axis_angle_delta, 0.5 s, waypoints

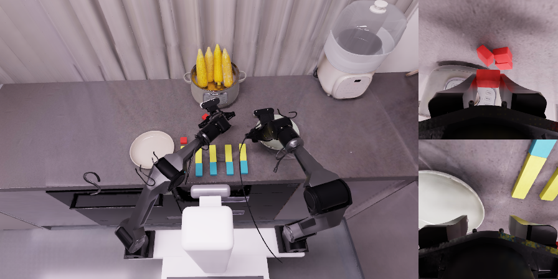R 367 -212 106, 46 6 -88, -13 99 0, 60. L 491 -24 79, 69 7 -72, -26 95 -15, 29. Camera -180 -1 913, 56 1 -83, -3 -100 -3

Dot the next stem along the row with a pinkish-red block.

right position: 5.6 4.6 1.2; rotation: 0.12 -0.34 0.93 8.6; gripper: 5.1
left position: -4.6 5.4 -1.7; rotation: 0.39 0.20 -0.90 13.7; gripper: 0.0
